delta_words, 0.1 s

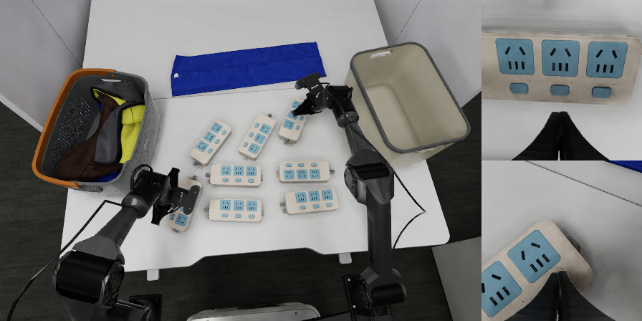R 213 960 586, -20 90 39, 89 0 45, 0. L -223 923 243, -4 100 8, -30 7 -95, 0. Camera 1004, -2 93 37, 100 2 0

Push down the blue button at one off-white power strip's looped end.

R down 10 near 5 tipnear 2 L left 3 up 4 near 14 tipaway 2
